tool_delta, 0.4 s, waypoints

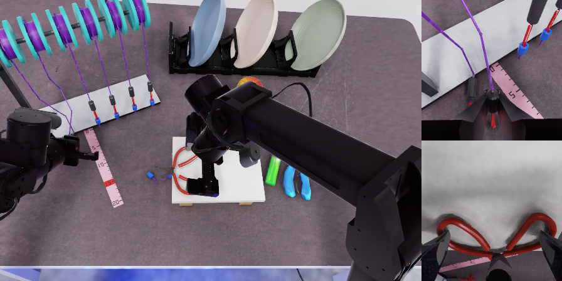R 5 627 300, -35 94 -1, 5 1 -100, 91. L -251 649 361, 9 70 71, 99 -1 -12, 10. Camera 712, 7 86 50, 100 -8 0

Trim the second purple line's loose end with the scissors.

R501501501500500500501 L507495515503496498490
